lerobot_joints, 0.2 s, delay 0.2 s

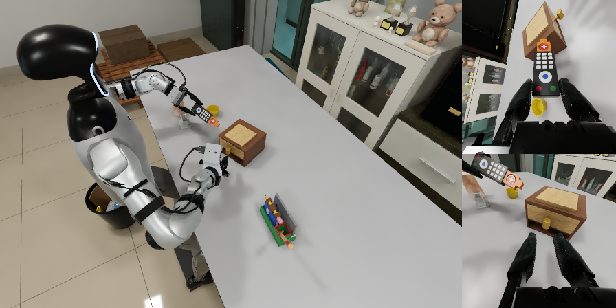R joints -16 -56 57 -16 48 2 -8, 294 -41 75, 67 67 -32, 72 -69 6, 25. L joints 2 57 0 -9 4 -9 -48, 301 183 127, 61 -58 -54, -73 -14 -67, 38. Camera 63 -555 719, 31 59 -74, 89 -46 0
{"right_j1.pos": -16.0, "right_j2.pos": -55.9, "right_j3.pos": 57.1, "right_j4.pos": -16.2, "right_j5.pos": 48.0, "right_j6.pos": 1.7, "right_j7.pos": -7.7, "right_grip.pos": 32, "left_j1.pos": 1.5, "left_j2.pos": 56.9, "left_j3.pos": -0.4, "left_j4.pos": -8.6, "left_j5.pos": 4.2, "left_j6.pos": -9.1, "left_j7.pos": -48.0, "left_grip.pos": 48}

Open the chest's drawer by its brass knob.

{"right_j1.pos": -6.8, "right_j2.pos": -41.1, "right_j3.pos": 55.3, "right_j4.pos": -10.5, "right_j5.pos": 37.9, "right_j6.pos": -6.5, "right_j7.pos": -21.7, "right_grip.pos": 34, "left_j1.pos": -13.3, "left_j2.pos": 65.6, "left_j3.pos": -9.1, "left_j4.pos": -5.8, "left_j5.pos": 22.6, "left_j6.pos": 11.8, "left_j7.pos": -53.7, "left_grip.pos": 0}
